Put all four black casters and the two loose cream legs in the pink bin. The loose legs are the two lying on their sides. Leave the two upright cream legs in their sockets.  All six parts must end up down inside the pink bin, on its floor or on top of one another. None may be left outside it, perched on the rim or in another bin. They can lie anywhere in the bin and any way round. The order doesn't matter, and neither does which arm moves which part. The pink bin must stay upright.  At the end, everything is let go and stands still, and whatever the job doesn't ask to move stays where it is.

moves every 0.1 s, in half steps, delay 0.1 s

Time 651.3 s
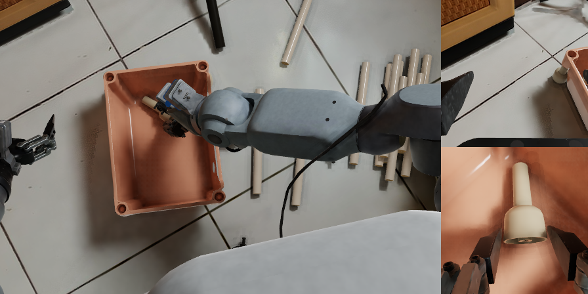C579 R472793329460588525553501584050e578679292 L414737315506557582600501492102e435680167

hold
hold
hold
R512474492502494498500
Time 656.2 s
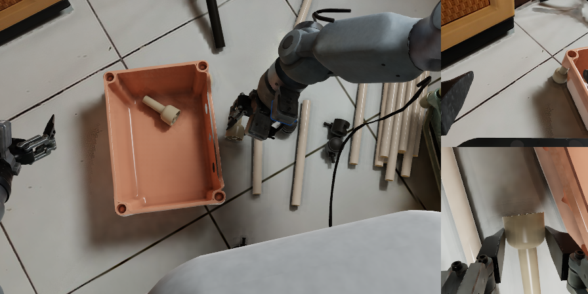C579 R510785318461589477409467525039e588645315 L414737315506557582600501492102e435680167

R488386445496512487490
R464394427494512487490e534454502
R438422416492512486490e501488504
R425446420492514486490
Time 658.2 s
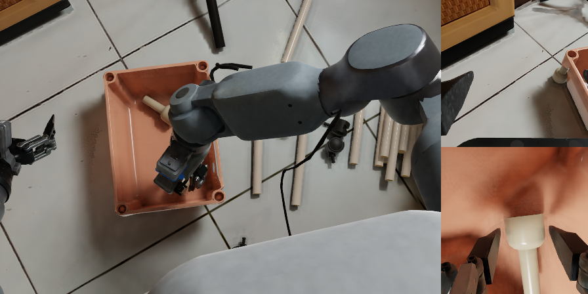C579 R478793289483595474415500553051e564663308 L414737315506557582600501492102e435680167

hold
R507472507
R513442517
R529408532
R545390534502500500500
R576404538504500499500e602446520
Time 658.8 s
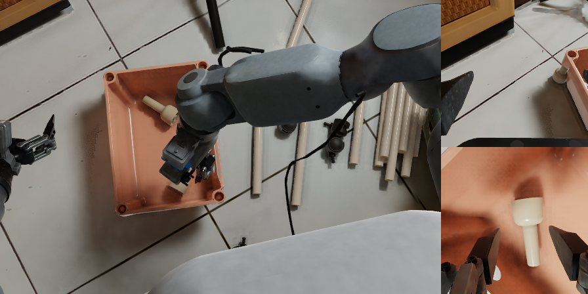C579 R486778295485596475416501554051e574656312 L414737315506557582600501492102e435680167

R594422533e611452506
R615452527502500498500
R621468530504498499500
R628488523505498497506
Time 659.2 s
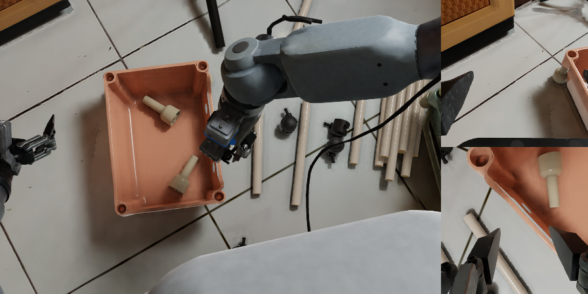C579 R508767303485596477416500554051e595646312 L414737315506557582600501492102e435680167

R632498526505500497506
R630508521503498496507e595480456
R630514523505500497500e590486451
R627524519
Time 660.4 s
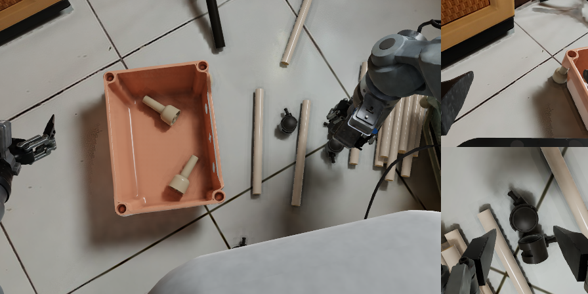C579 R565783313489598482415501553059e624641296 L414737315506557582600501492102e435680167

R496500501
hold
hold
hold
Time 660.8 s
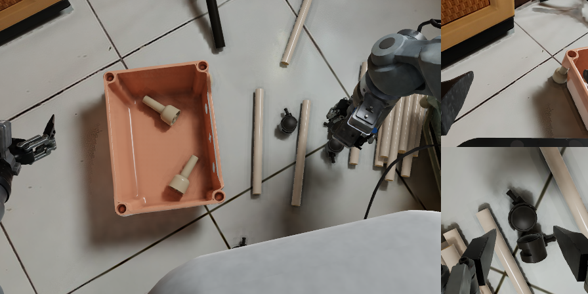C579 R565783313489598482415500553059e624642296 L414737315506557582600501492102e435680167

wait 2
R498518498
R499534496
R502544490
R504544491
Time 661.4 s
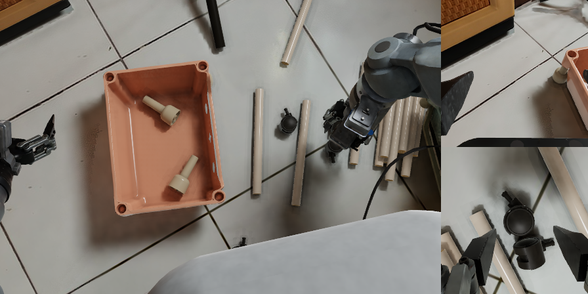C579 R564788313488598482415499553059e622644297 L414737315506557582600501492102e435680167

R504538489
R504530491
R503520492500500498493
R503514494500500498493
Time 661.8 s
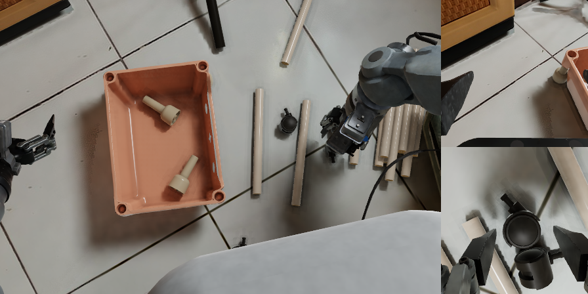C579 R564794312489598482415500553057e619648297 L414737315506557582600501492102e435680167

R503508496500500500460
R505504497500500500460
R505502497500500500460
R505500497498500498468
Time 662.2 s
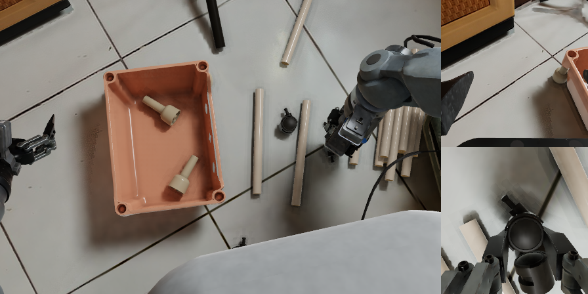C579 R563795312488598483416499553033e619649297 L414737315506557582600501492102e435680167

R505500497498500498468
R502500498500500500468
hold
R492478499
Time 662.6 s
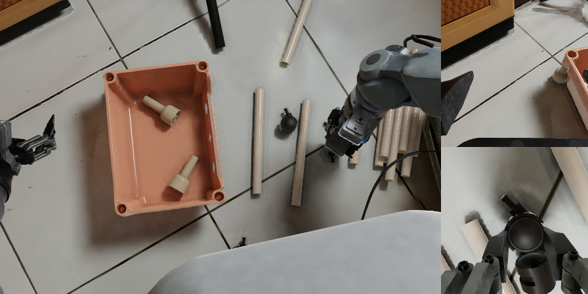C579 R563795312489598483415500553033e619648297 L414737315506557582600501492102e435680167

R486454498
R443432502500504500490
R408424504500508502490
R380426503499512504490
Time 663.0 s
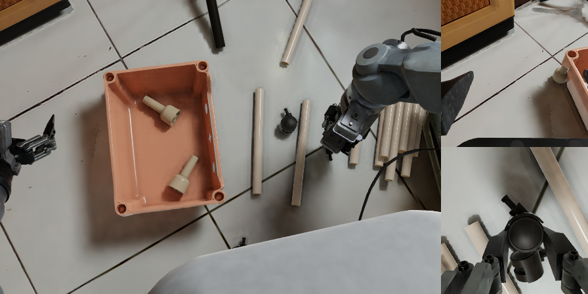C579 R555784312489598483418501557033e619646299 L414737315506557582600501492102e435680167

R378434502500516502490
R374442502500518502490e465524514
R374446502500520502490e459532513
R370454497499524504490
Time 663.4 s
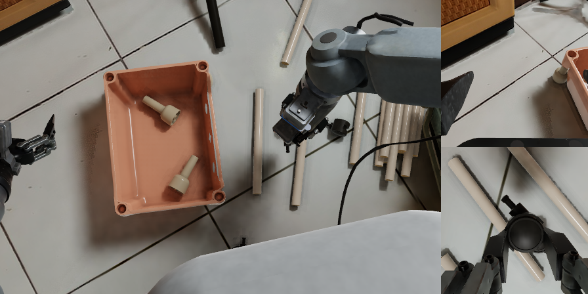C579 R531773313487598485426501568033e612648303 L414737315506557582600501492102e435680167

R370460497500524502490
R372472499500524500490
R370480501500524502490
R377500504500522502490
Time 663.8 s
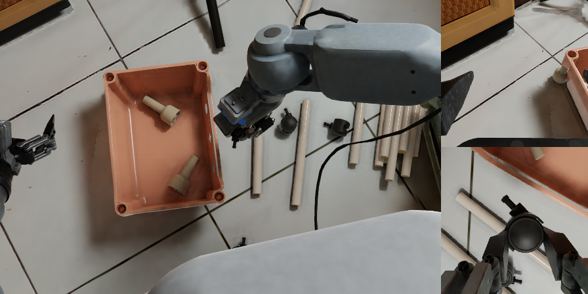C579 R505766313484598488440500580033e597655306 L414737315506557582600501492102e435680167

R379518505500522500490
R404548503498518500490e409562484
R426570503498516500490e422562472
R465592502498514498490
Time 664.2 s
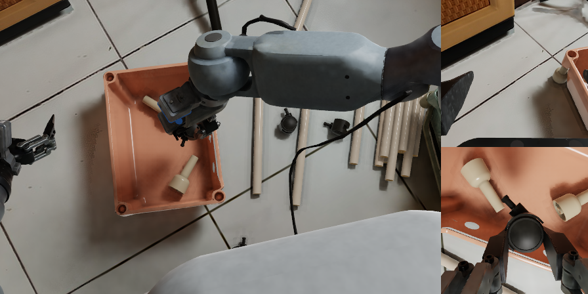C579 R483774314481598490450500587033e581665305 L414737315506557582600501492102e435680167

R481598503500510498490
R499584504
R506564501
R506542503
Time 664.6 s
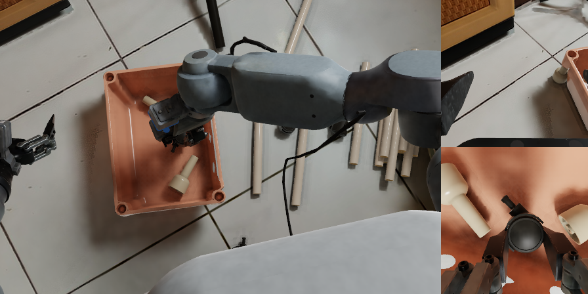C579 R480789314481598491454499589033e572673300 L414737315506557582600501492102e435680167

R506534499
R504520499498500500516
R504510499498498500516
R502504498500500498514
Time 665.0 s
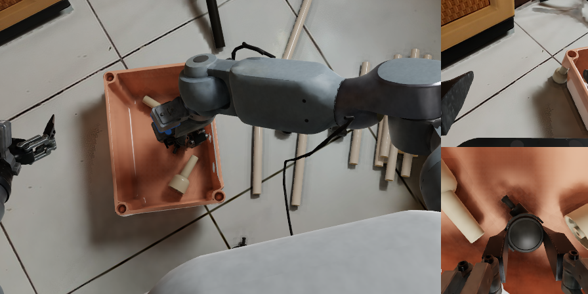C579 R480794314481598490454500589043e570674299 L414737315506557582600501492102e435680167

R500500498500500498505
hold
hold
hold
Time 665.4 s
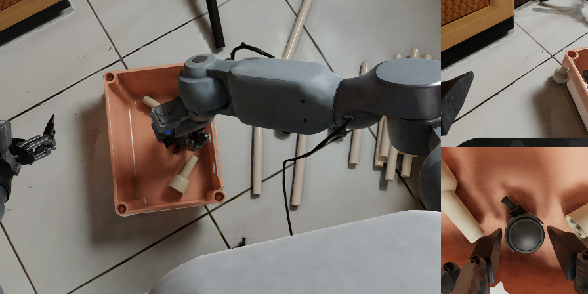C579 R481794314482598490454500589048e571673299 L414737315506557582600501492102e435680167

R508468501
R513436504
R532402512499508504500
R547384510499518506500
R577394512499528506500
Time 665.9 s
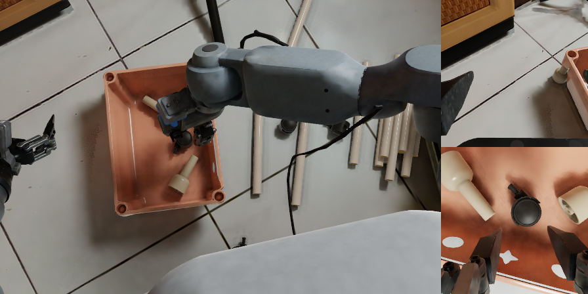C579 R489778317482598491460501592048e582665304 L414737315506557582600501492102e435680167

R588408506499532508500
R616438509502536502500
R646452512502542500500e617370515
R672480515502546500506e640428456
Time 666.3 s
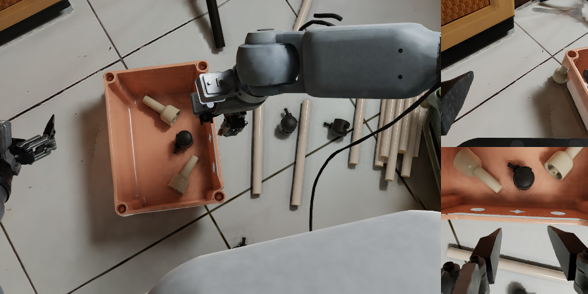C579 R509764320475597497486500599048e604648306 L414737315506557582600501492102e435680167

R647498498499544504506
R628514488497542506507
R629524495499542506500
R629538497499538504500
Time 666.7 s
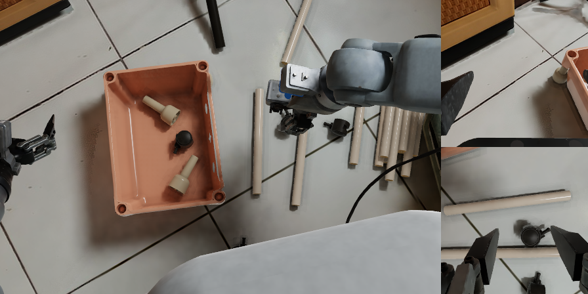C579 R538766321472596505517500599055e627640294 L414737315506557582600501492102e435680167

R629546495499534504500
R624556498500526502500
R628564501500520500500
R594560499500510498500
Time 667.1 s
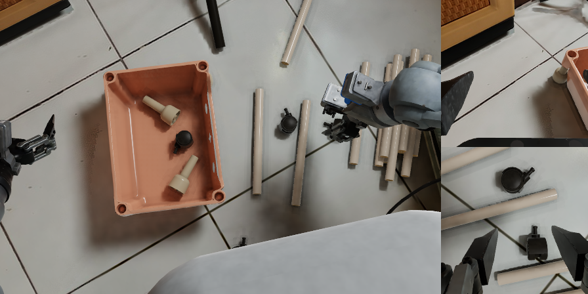C579 R561776321469595511535500594056e636638284 L414737315506557582600501492102e435680167

R570558496499504496500
R527532497
R514512499
R504502499
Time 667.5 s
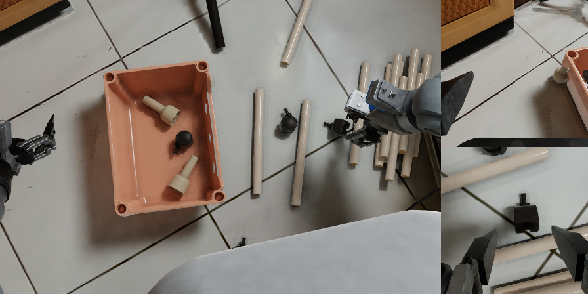C579 R569783320471595511537500593056e637639282 L414737315506557582600501492102e435680167

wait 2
R500518502
R497536508
R493544507
R495544505
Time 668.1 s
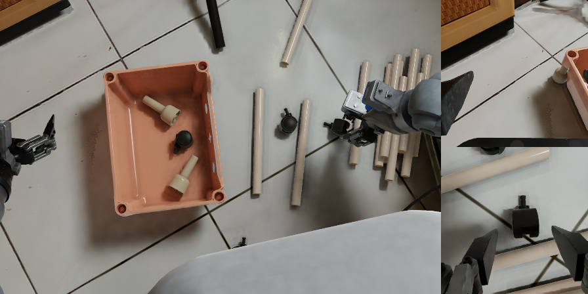C579 R568788322471595511536500593056e634642284 L414737315506557582600501492102e435680167

R497538504
R498532502
R500520502500502500492
R500514500500502500492
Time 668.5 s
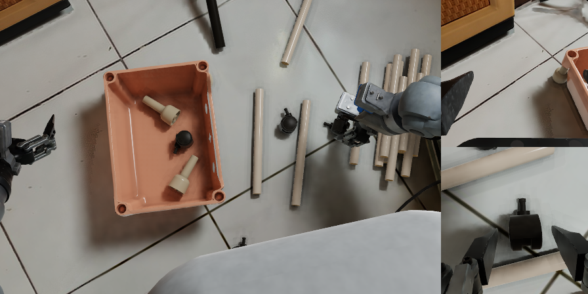C579 R566794322471595511536500593054e631647286 L414737315506557582600501492102e435680167

R502506500500500500460
R500502500500500500460
R502500500500500500461
R502500500500500500467
